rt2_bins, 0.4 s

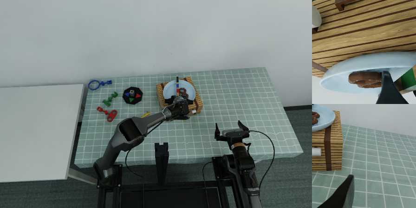R 170 -307 157, 96 -6 -29, -1 -99 17, 100. L 349 -84 129, 64 -6 -76, 12 99 3, 28. Camera -155 49 981, 50 -1 -87, -7 -100 -2

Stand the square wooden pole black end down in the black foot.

0 128 128 128 128 128 128 0 128 128 128 128 128 128 183
